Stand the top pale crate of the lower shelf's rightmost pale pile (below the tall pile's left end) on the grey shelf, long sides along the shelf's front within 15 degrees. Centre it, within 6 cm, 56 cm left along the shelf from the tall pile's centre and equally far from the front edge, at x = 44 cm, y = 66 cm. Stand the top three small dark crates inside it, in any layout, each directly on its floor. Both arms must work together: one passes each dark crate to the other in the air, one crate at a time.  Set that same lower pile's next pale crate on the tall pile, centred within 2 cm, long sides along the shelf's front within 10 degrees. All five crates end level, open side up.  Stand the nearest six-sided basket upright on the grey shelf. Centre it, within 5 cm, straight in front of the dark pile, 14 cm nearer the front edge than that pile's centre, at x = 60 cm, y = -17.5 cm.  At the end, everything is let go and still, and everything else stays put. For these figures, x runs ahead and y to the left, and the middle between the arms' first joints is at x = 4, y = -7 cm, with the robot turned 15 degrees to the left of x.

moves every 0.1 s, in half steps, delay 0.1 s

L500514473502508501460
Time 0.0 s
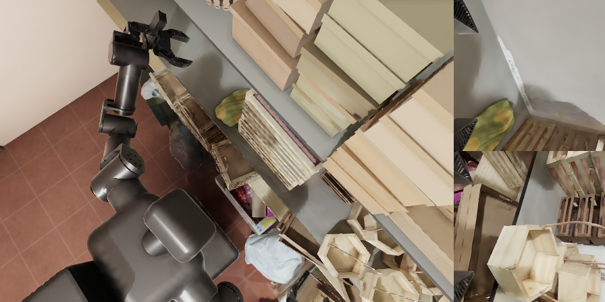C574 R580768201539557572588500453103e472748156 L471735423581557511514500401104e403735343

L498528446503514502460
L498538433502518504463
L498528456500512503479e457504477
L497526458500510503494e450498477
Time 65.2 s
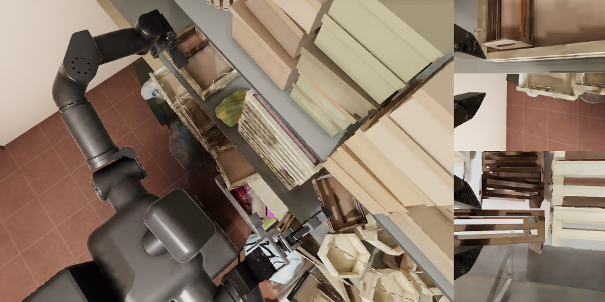C574 R578707261581485557484401498048e529735150 L431749435473590534422500437046e399658351

R455558456496494499490e490442447
R456550452496496499490e492440454
R460546450494498501490e496442462
R462538451494498501490e501444468
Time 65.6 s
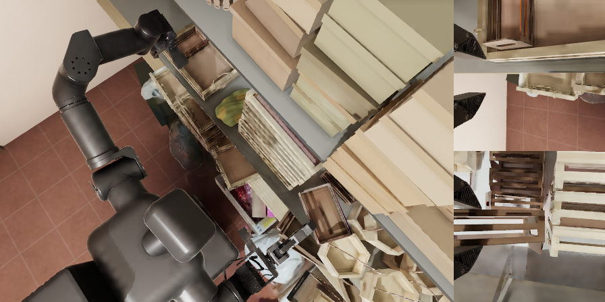C574 R569716252579483559481402498048e527724140 L431749435473590534422500437046e399658351

R467532455493498500490e504446475
R470524460493498500490e506452479
R475518464493498500490e506458485
R480514470e507466490
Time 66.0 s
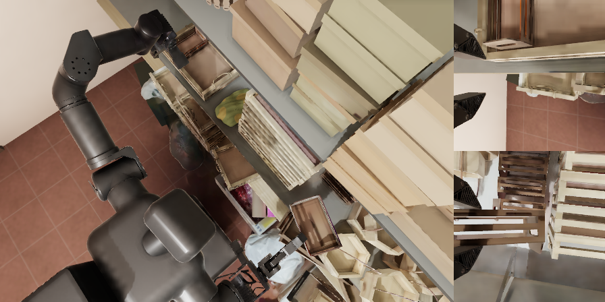C574 R563720243577484561479402501048e528715136 L431749435473590534422500437046e399658351

R484512478494500501490e506478495
R490508487e502488497
R496506495e501492498
hold
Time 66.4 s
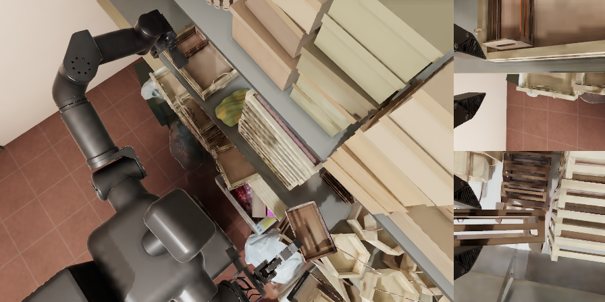C574 R560722240577485562479402503048e529711135 L431749435473590534422500437046e399658351

hold
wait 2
R498504503500498500490e502498501
R487518518500494500490e493510500
R471536541498486499490e480530500
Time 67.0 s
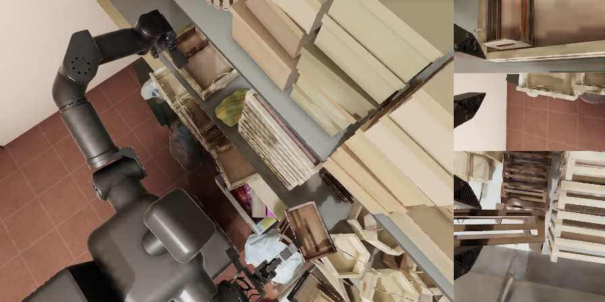C574 R559723240577486563479402503048e528712135 L431749435473590534422500437046e399658351

R458554559498482499490e469546502
R450566573498478499490e458560506
R443582585499476502490e449570511
R440588593498476503490e444576518
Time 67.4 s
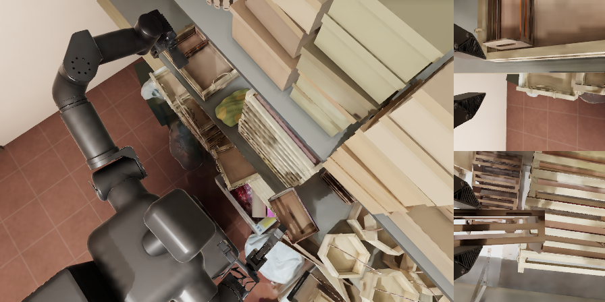C574 R549735254566487574479402502048e522721136 L431749435473590534422500437046e399658351

R440596600498474506490e441580528
R441598601498474509490e441576535
R444592598498476509490e443574542
R445586593500478510490e444570548
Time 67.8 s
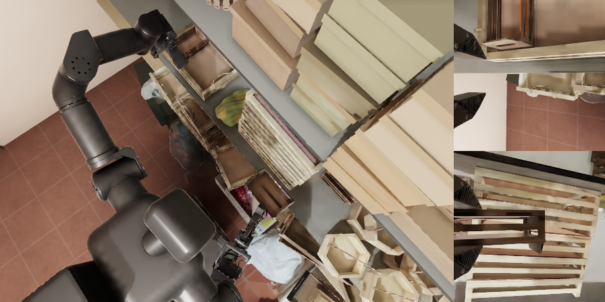C574 R536756274551493586484401501048e510735141 L431749435473590534422500437046e399658351

R449576587502480514490e450562550
R455562579502482514490e455552549
R463544565503486512490e465542544
R474532548503490510490e474530535
